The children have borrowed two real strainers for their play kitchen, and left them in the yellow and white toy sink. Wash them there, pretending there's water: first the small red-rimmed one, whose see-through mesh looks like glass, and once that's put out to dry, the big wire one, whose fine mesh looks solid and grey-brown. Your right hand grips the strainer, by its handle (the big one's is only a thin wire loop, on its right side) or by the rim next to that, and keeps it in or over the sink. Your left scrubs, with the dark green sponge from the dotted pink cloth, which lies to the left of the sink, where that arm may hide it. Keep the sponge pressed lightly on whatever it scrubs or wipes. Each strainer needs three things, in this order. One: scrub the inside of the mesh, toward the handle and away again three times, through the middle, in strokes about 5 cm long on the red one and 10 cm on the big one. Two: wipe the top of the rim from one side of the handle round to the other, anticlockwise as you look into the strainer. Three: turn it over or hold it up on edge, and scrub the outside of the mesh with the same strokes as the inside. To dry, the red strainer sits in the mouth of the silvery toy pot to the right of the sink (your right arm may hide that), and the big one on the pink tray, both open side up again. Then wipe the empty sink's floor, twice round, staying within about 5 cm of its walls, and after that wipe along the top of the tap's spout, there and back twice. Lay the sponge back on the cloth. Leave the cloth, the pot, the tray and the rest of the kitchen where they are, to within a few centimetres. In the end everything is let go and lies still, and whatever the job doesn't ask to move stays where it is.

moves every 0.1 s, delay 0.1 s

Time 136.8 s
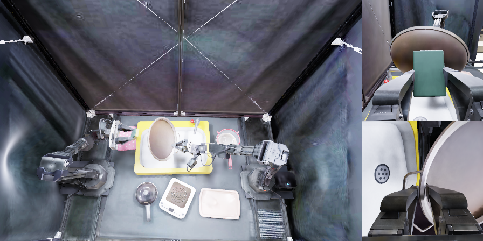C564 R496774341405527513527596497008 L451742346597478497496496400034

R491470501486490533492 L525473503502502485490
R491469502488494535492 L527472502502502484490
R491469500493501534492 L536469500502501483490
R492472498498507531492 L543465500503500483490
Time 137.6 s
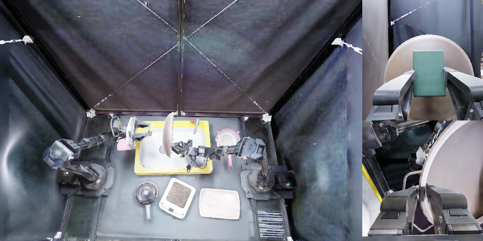C564 R490761337405469507468593483008 L472727346587451495494498400034

R502488507501502504492 L501497501
R502489507501501503492 L501497501
R501489506501501503492 L501496499
R501490506501501503492 L501496499
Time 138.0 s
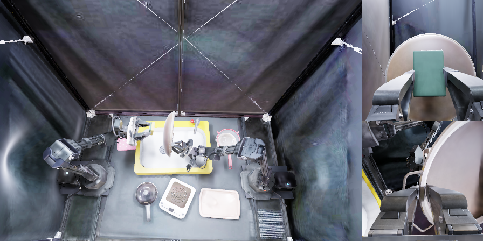C564 R490761338406468508467593483008 L473727347587452497495498400034

R501488507501501504492 L501496499
R501488507501501504492 L501495498
R501490506501501503492 L501496499
R501489507501501503492 L501496498
R501490506501501503492 L501496498
R501489507501501504492 L501496498
R501489506501501504492 L501495498
R501490507501501503492 L501495498
R501489506501501503492 L501497498
R501489506501501503492 L501496499
R501490506501501503492 L501496498
R501489507501501504492 L501496497
R501490506501501503492 L501495498
R501489506501501503492 L501496498
R501489506501501503492 L501496498
R502490507501501503492 L501496498
R501490506501501504492 L501496499
R502489506501501504492 L501496498
R501489506501501504492 L501496499
R501491507501501503492 L501496498
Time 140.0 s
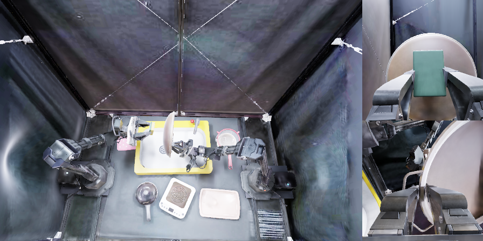C564 R490761338406468508467593483008 L473727347587452497495498400034

R501490507501501503492 L501495498
R499483504501501506492 L499492492501501497490
R498476501501500508492 L496490487501501495490
R498472501501500510492 L496488485501501494490
R498473500501499510492 L496488486501501494490
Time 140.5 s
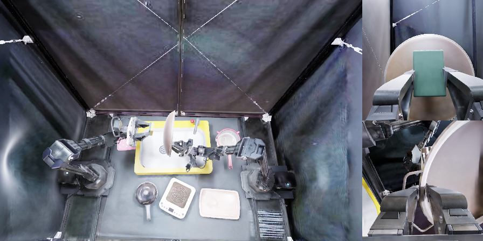C564 R490758338407465508464592484008 L472726346586449497495497400034

R501482503500500507492 L498491492501501496490
R503493505499501503492 L499495498
R502495504 L500498500
R502495503 L500497499
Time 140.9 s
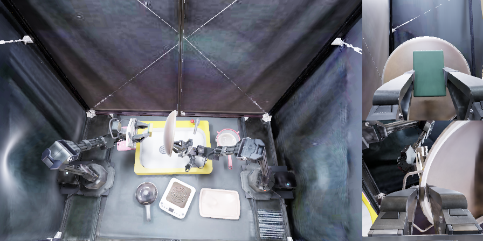C564 R490756338408461508461590484008 L471724344584446497495497400034

R502494503 L500497499
R502494503 L500496498
R502495502 L500496498
R502495503 L500497499
R502494503 L501497499
R502495503 L500496498
R502495503 L501497499
R502494503 L501497498
R502494503 L500497499
R502495504 L500497499
R502495503 L500497499
R502495503 L500496499
R502494503 L516487496502500502490
R502494503 L531476493503500504490
R502495503 L539472491503501506490
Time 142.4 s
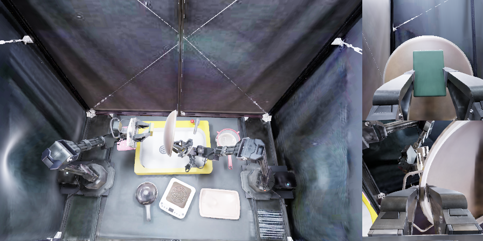C564 R490756337408461508461590484008 L474723344585448498496498400034

R502495503 L538472492503501506490
R502494503 L528478495502500505490
R502494503 L520481496501501504490
R502494504 L513479496501501504490
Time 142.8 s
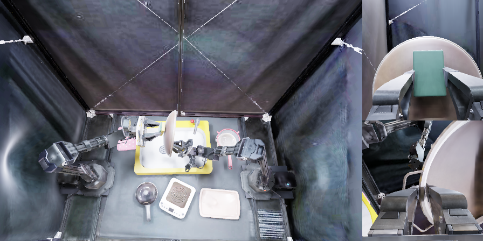C564 R490756338408461508460590484008 L486718343590455497497500400034

R502495503 L510475496502501505490
R501497501 L503498495501502498490
R501496501 L497523494500502491490
R501497502 L493544493499502483490
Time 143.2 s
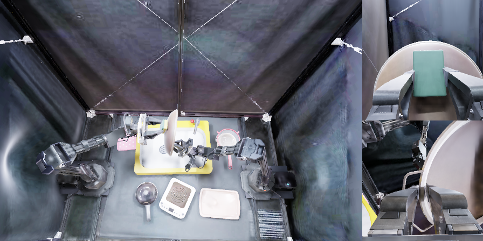C564 R490755338408461509460590484008 L487715344590457498497500400034

R501494501 L492556494498502480490
R501494501 L496555493498502479490
R500493501 L501551493499503480490
R500493500 L504533490500503486490
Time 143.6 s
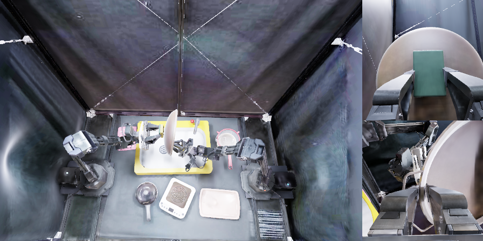C564 R490756339408462509461590483008 L484732345576435500498498400034

R500492500 L505517490501503491490
R500492500 L503491492501503502490
R499493500 L500473494501502512490
R499493501 L501451496502501519490
